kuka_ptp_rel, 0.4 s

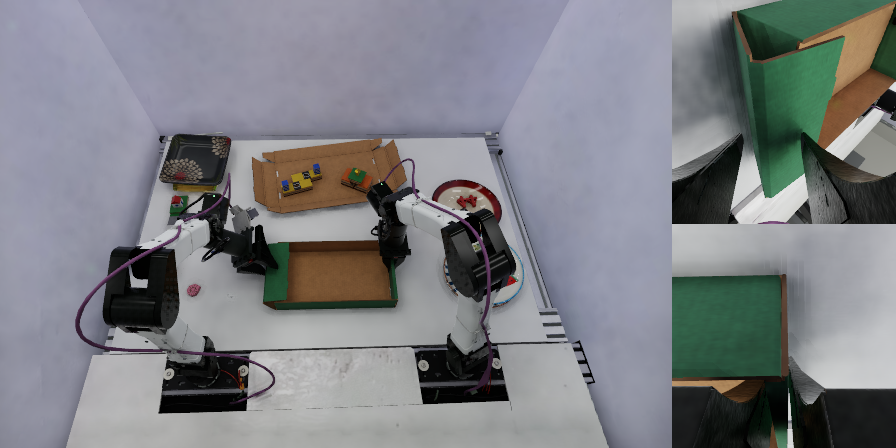R joints 26 109 71 -54 0 26, 261 -164 22, -2 -2 -100, 0 -100 2, 8. L joints -5 94 52 -38 42 -12, 251 166 57, 8 -68 -73, 2 -73 68, 46. Camera -158 4 953, 51 -2 -86, -3 -100 1

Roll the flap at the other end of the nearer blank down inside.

R: GRIP(0.0)
L: PTP_REL {A1 -3.36, A2 -0.26, A3 0.04, A4 2.30, A5 -1.29, A6 -3.89}
L: GRIP(46.4)
